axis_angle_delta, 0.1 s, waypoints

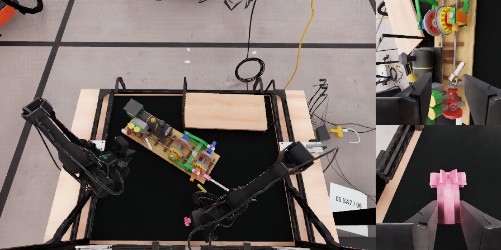R -268 -5 58, -18 63 -75, 96 29 0, 20. L -50 231 215, 45 -57 -69, -60 37 -71, 29. Camera -297 6 1043, 41 1 -91, 1 -100 -1

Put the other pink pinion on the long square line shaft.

right position: 1.2 1.6 0.1; rotation: -0.19 0.03 -0.98 1.7; gripper: 0.7
left position: 0.0 0.0 0.0; rotation: -0.65 -0.14 0.75 0.4; gripper: 2.7
